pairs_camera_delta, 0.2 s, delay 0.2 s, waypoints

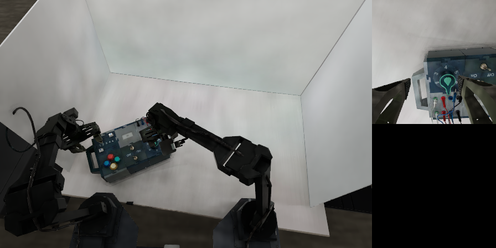R -94 70 865, 0 51 86, -93 31 -19, 67. L -382 87 868, 13 44 89, -89 44 -9, 67. Camera 995, 1 -51 -86

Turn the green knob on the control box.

R: position x=+1 y=-2 z=-9 rotation rx=+0.1 ry=-0.3 rz=+0.5 grip=+1 | L: position x=+1 y=+1 z=-2 rotation rx=+0.0 ry=+0.0 rz=-0.2 grip=+1
